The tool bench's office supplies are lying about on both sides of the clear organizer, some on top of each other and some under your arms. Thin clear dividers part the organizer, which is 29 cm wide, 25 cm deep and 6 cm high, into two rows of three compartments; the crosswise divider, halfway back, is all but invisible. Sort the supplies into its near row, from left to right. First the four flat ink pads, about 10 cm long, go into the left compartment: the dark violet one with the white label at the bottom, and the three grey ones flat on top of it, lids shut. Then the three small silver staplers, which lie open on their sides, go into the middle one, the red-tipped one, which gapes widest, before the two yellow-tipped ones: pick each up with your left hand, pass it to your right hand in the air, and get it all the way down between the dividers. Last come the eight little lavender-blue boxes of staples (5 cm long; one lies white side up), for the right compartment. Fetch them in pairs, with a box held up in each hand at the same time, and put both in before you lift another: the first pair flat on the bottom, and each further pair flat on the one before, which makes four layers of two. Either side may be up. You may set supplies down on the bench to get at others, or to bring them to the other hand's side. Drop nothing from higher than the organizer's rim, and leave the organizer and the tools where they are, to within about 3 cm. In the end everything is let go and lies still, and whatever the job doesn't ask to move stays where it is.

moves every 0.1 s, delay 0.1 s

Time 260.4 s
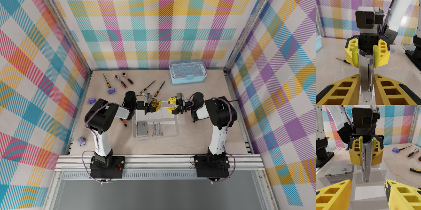C558 R510702370400501501501504600046 L501699369600506502502489401017

R500495500 L503480502508503496490
R500497500 L501488501505502498490
L501495500
L500498500
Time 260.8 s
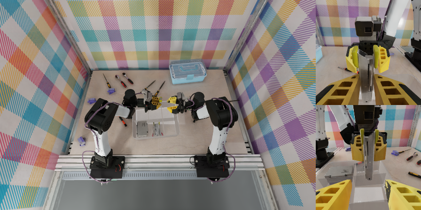C558 R510700370400500501501501600046 L502694370600502498498496400017

hold
hold
hold
hold
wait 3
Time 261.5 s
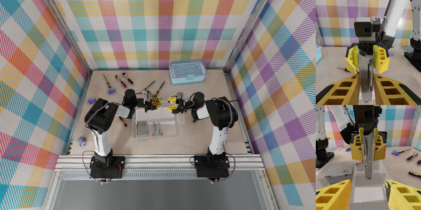C558 R510700370400500501501502600046 L502694369600502498498496400017

hold
hold
hold
hold
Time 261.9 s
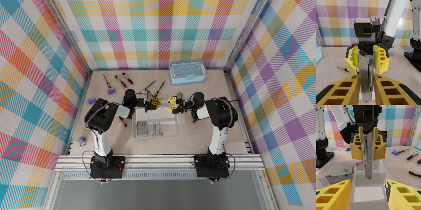C558 R510700370400500501501502600046 L502694369600502498498496400017

R489504503501503500500
R477508506502506501500
R471510506501505500500
R467513504
R473513503499501500500
R479513502498499500500
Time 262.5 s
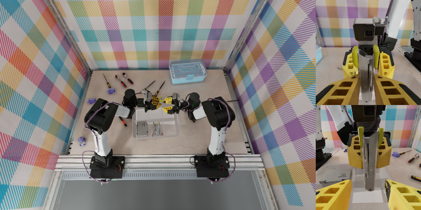C558 R503700370400500502502500600046 L502693369600502498498497400017

R486511502
R491510502
R494511502
R495511502
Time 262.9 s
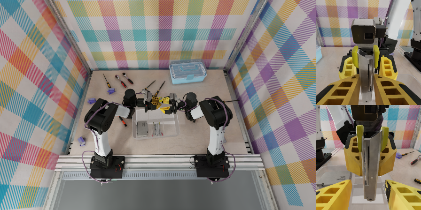C558 R499701370400500500500499600046 L502694369600502498498496400017

R495511502
R495511502
R496509502
R498503502
R499498501
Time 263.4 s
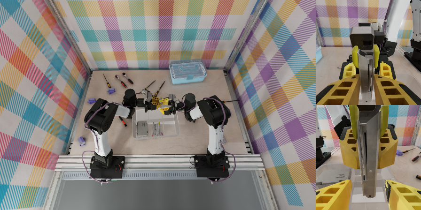C558 R498704370400501501501502600046 L502694369600502498498496400017

R499497501
hold
hold
hold
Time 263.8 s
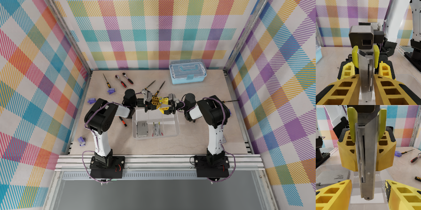C558 R498703370400500501501501600046 L502694369600502498498496400017

hold
hold
R500501499500500500460
R500501499500500500460
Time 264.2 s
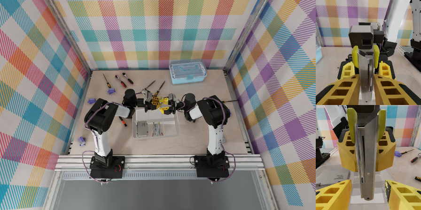C558 R498703370400500501501501600024 L502694369600502498498496400017

R500501499500500500482
R501501500500500500491
R501501500500500500491
R500501500500500500491
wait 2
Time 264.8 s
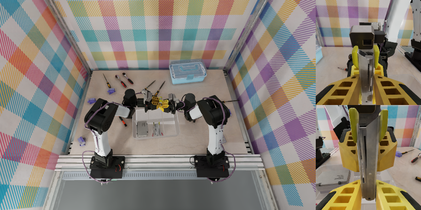C558 R498703370400500501501501600016 L502694370600502499499496400017

hold
hold
L500500500500500500522
L500500500500500500522
L500500500500500500516
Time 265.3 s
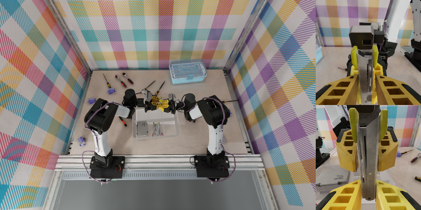C558 R498704370400500501501501600016 L502694370600502498499496400037

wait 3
L500499498500501499500
L500499497500502499500
R501503499499500498490 L481505495498502501500
R501507499498500497490 L463511493496501503500
R517516499493508490490 L440522497491494510500
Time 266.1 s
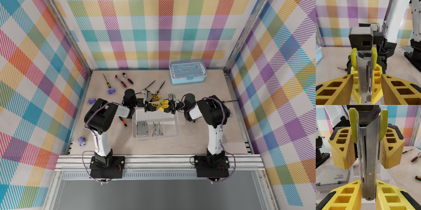C558 R498704370400500501501502600016 L500693370600502499499496400038

R533523499488516483490 L426535501486487516500
R537526486486526468490 L427535514486477525507
R534525478487533456490 L432536524486470532507
R526513475487537454490 L439534529485466534508
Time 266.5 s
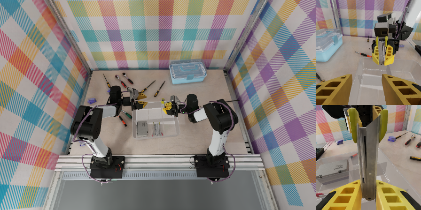C558 R506707369405522521524509597016 L475695378595519523524495403044

R521510472484538455490 L440530533485464534505
R524515471479540458490 L438531529480463532507
R528513473476542460490 L437530527477462529505
R525509473474543464490 L436532526474462527507
